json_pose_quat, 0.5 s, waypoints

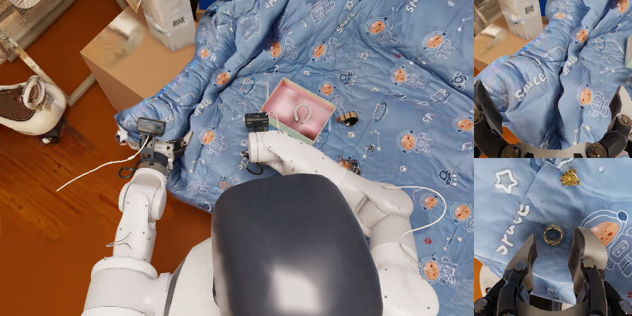R 443 -17 31, 26 2 -96, 13 -99 1, 37. L 459 247 195, 95 -13 -28, -13 -99 0, 126. Camera -5 43 1239, 34 1 -94, 4 -100 0
{"right": {"position": [0.443, -0.017, 0.031], "rotation": [0.002, -0.989, -0.063, -0.133], "gripper": 0.037}, "left": {"position": [0.459, 0.247, 0.195], "rotation": [0.042, 0.798, -0.052, 0.598], "gripper": 0.126}}

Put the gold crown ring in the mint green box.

{"right": {"position": [0.443, -0.017, 0.017], "rotation": [0.003, -0.989, -0.062, -0.131], "gripper": 0.010}}
